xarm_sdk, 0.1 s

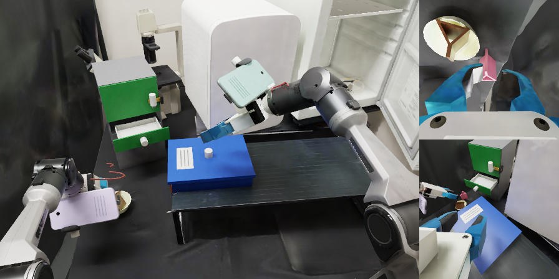R 386 -47 300, 56 58 -59, 72 -70 -1, 52. L 437 305 80, 55 9 -83, -16 99 0, 29. Camera -219 32 744, 79 -9 -61, -12 -99 -1
right.set_servo_cartesian([385.8, -47.0, 299.5, -178.8, -53.6, 44.8])
right.set_gripper_position(326)
left.set_servo_cartesian([437.0, 305.4, 80.4, -179.9, 33.7, -170.8])
left.set_gripper_position(185)

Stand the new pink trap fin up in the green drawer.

right.set_servo_cartesian([385.9, -47.1, 299.6, -179.0, -53.7, 44.8])
right.set_gripper_position(330)
left.set_servo_cartesian([440.7, 306.0, 74.5, -180.0, 33.7, -170.5])
left.set_gripper_position(140)
